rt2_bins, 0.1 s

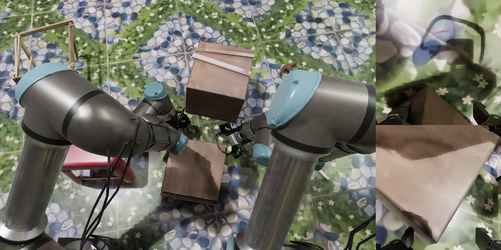R 454 -149 66, -6 51 -86, 87 44 20, 88. L 485 37 60, -24 -25 -94, 65 -76 3, 88. Camera 124 -25 1156, 36 2 -93, 3 -100 -1

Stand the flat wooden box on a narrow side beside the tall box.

0 128 128 133 128 128 128 0 128 128 133 128 128 128 0
